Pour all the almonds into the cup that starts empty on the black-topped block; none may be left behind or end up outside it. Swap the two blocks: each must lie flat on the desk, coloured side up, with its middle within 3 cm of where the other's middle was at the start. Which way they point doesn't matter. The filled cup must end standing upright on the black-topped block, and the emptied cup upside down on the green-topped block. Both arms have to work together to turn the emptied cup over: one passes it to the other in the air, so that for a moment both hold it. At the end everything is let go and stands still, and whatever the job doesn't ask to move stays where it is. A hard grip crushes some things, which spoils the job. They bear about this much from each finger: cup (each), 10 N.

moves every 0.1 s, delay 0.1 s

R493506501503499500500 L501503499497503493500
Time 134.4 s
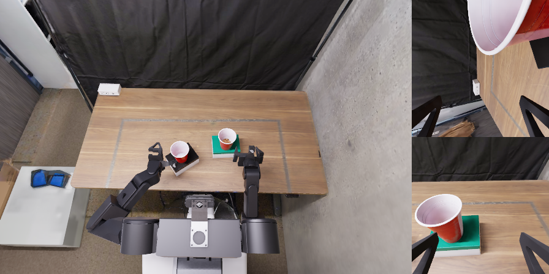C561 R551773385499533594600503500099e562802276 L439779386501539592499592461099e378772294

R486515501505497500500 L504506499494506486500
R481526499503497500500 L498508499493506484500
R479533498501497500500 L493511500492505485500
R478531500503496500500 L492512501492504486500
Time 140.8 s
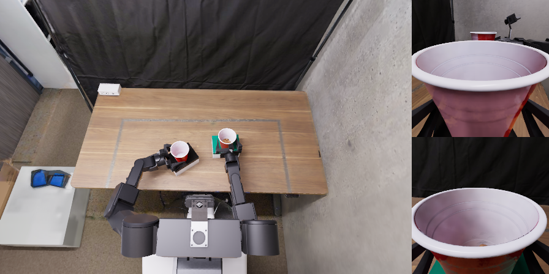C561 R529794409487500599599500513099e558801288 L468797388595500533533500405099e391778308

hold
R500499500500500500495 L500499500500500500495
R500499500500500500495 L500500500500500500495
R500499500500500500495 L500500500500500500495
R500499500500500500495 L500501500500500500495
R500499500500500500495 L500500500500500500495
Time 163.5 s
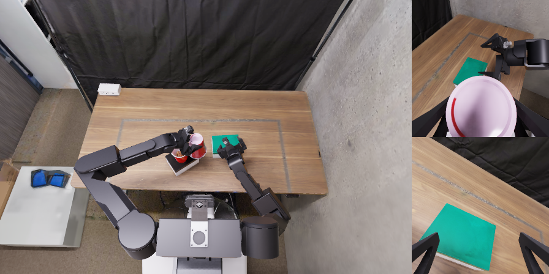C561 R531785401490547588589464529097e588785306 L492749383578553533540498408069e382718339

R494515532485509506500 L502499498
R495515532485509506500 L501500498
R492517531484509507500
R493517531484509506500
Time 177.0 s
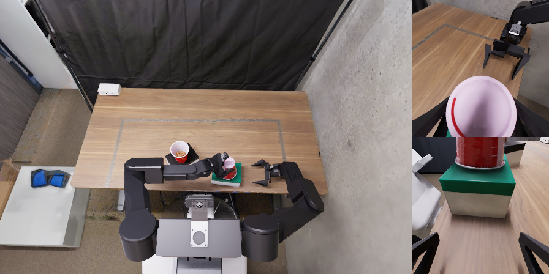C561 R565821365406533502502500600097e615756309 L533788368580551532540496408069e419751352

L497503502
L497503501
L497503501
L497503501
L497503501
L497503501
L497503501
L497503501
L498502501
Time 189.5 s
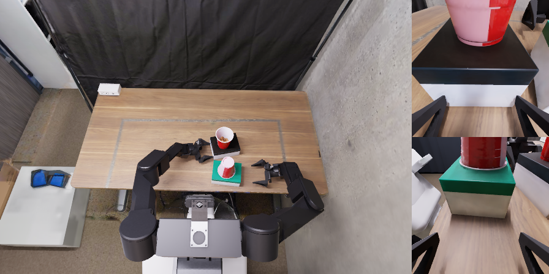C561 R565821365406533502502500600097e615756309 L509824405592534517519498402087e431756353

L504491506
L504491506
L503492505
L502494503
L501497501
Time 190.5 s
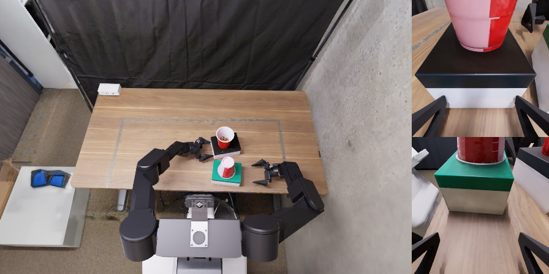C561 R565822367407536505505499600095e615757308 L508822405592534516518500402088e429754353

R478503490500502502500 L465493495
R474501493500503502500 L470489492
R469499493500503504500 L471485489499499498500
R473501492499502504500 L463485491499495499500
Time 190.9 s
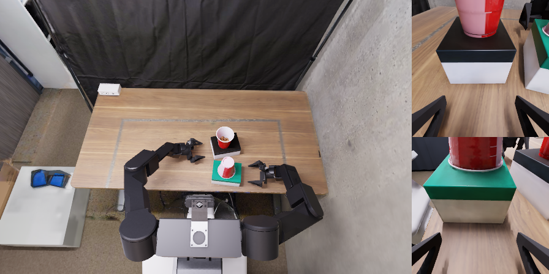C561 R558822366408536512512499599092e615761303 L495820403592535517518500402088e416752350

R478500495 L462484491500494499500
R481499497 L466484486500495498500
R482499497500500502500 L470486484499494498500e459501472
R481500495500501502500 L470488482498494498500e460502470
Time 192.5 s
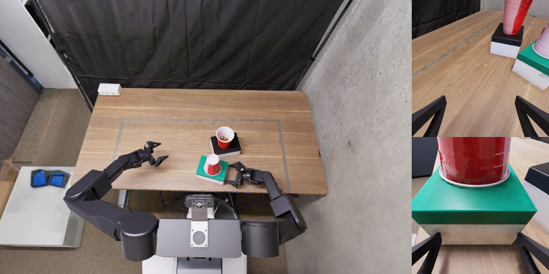C561 R527823368411536528529499596092e602780293 L441797393578537550554500416088e368737316

R463497498500504503500 L466488486499493500500
R463496499500504503500 L466488485499493500500
R463496500500504503500 L465489485499493500500
R463496500500504504500 L466488485499493500500
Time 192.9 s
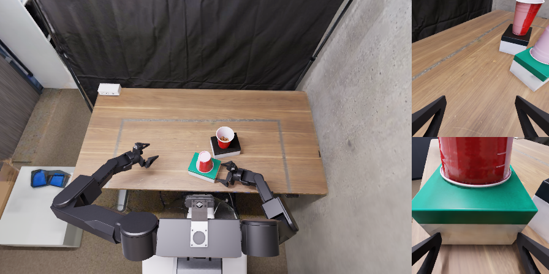C561 R516823371414536535537498593092e595786292 L427791390573537558562501421088e362730307

R460496501500504503500 L479494489499496500500
R458498502499505502500 L493499493
R464496500500504503500 L502503495
R465497501500503503500 L503503495
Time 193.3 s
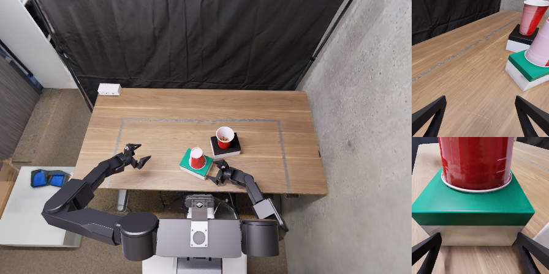C561 R503822374416535542544499590092e585791293 L419788389569538562566501425088e359726302

R465501503500505501500 L503503495
R467501502500504501500 L503503495
R463500501499503502500 L503502496
R465503505499504500500 L501501498
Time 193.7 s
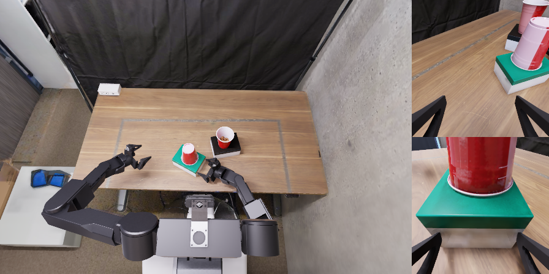C561 R492821378419533548551499586092e576795293 L420789388570538561566501425088e359726302

R467503506499504501500
R470502503499502501500
R491501498
R506498493
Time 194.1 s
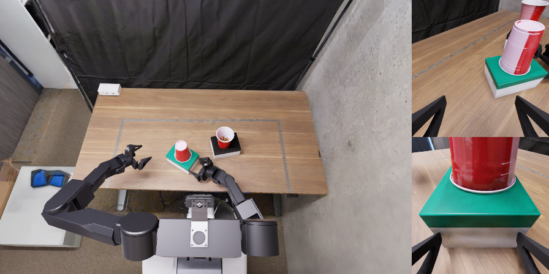C561 R482821380421533552555500583092e568798294 L420789387570538561566500425088e359726302

R521495485
R531493478
R527498482
R523492484
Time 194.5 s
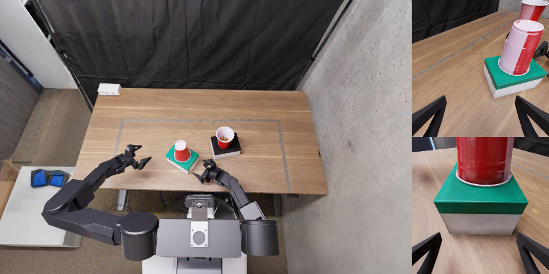C561 R489820376422534552555499584092e572798290 L420789387570538561566500425088e359726302

R522481484
R522480482
R526482483
R521477484
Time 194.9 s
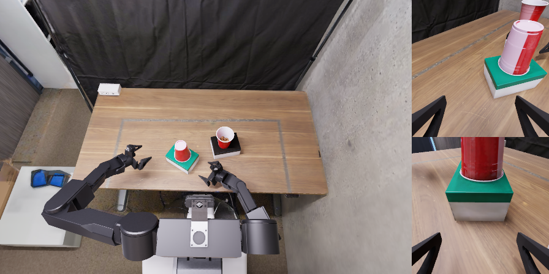C561 R497815371422534552555500583092e579796284 L420789387570538561566500425088e359726302

R518473485
R512483489
R510488490
R509489490
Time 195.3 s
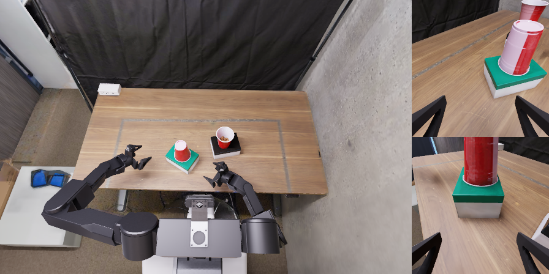C561 R503807367422534552555499583092e585794279 L420789387570538561566500425088e359726302

R510488490
R509490491
R507492492
R506494493
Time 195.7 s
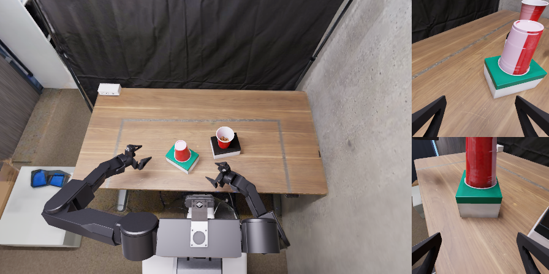C561 R506804365422533552555499583092e587793278 L420789387570538561566500425088e359726302

R506494493
R506494493
R506494492
R505496493
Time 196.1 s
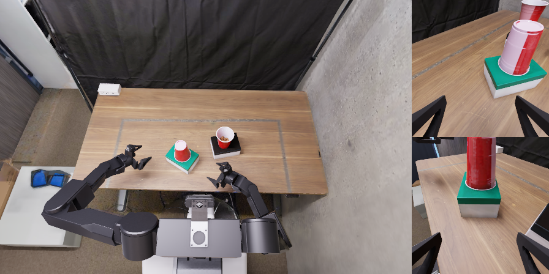C561 R507801364421533552555499584092e589792277 L420789387570538561566500425088e359726302

R503498494
R502500495
R502500495
R502500495
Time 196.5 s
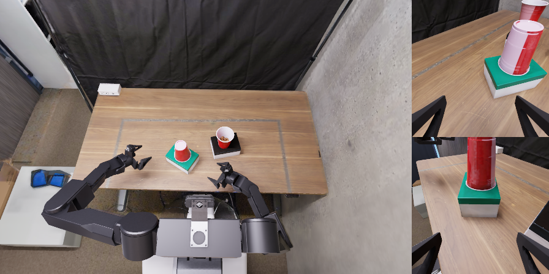C561 R508800364421533552555499584092e590792276 L420789387570538561566500425088e359726302

R501500497
hold
hold
hold
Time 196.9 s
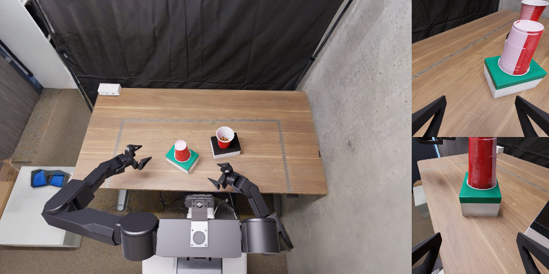C561 R508801363421533552555499584092e590792275 L420789387570538561566500425088e359726302

hold
hold
hold
hold
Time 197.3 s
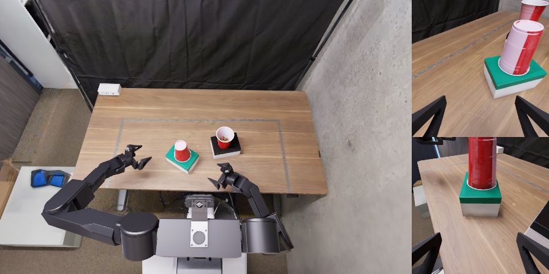C561 R508800363421533552555499584092e590792275 L420789387570538561566500425088e359726302

hold
hold
hold
hold
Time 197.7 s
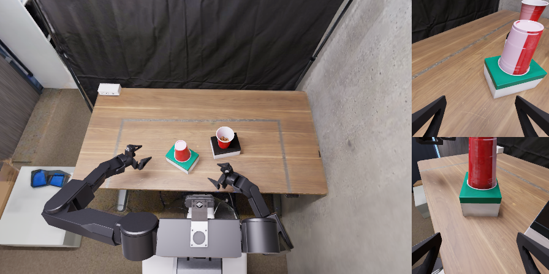C561 R508800363421533552555499584092e590792275 L420789387570538561566500425088e359726302

hold
hold
hold
hold
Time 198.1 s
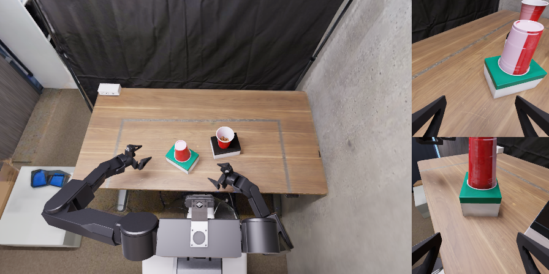C561 R508800363421533552555499584092e590792275 L420789387570538561566500425088e359726302

done
